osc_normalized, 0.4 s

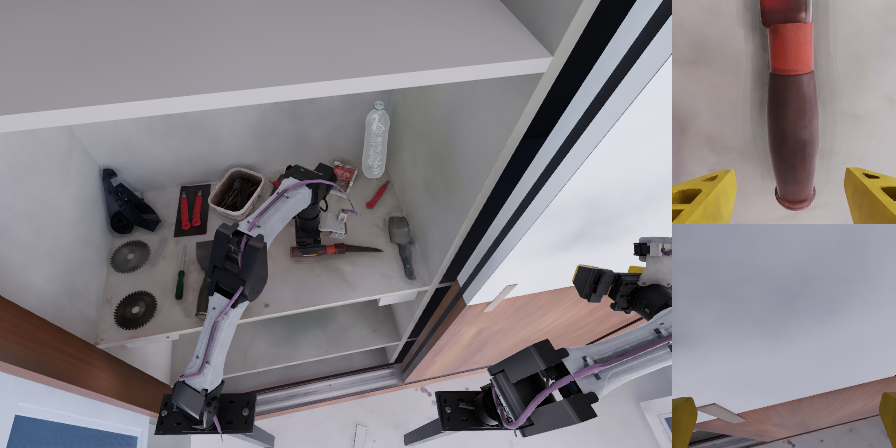R 191 -480 310, 84 1 -54, -2 -100 -4, 94. L 412 92 66, -1 2 -100, -100 -7 1, 56. Camera -109 35 906, 57 -2 -82, -1 -100 1

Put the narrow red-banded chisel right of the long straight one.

[0.000, 0.000, 0.000, 0.000, 0.000, 0.000, -1.00, -0.030, 0.001, -0.152, 0.002, 0.003, 0.003, -0.20]
